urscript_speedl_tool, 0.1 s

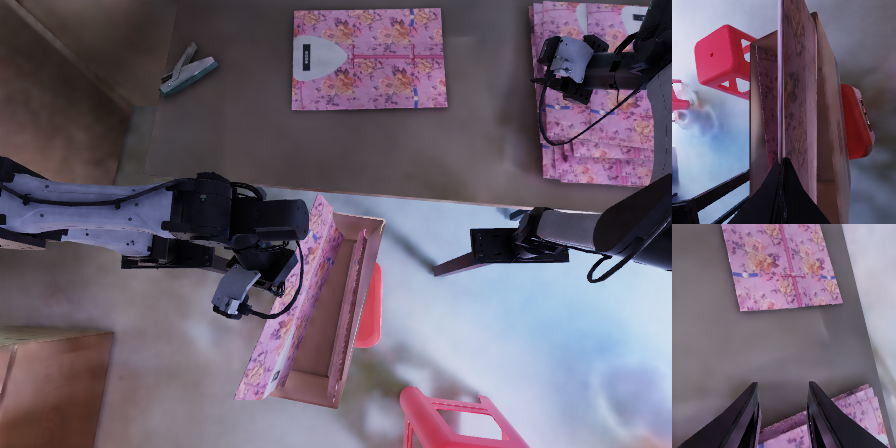R 373 645 427, -51 71 48, 22 -43 87, 32. L -118 659 18, 22 81 -55, -86 42 28, 1. Camera 849, -3 98 20, 100 3 0

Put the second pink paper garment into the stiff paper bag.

speedl(in_tool([0.000, 0.000, 0.000, 0.00, 0.00, 0.00]), a=5) # right
rq_move(168) # right
speedl(in_tool([-0.048, 0.032, 0.177, -0.29, -0.01, -0.13]), a=5) # left
rq_move(255) # left
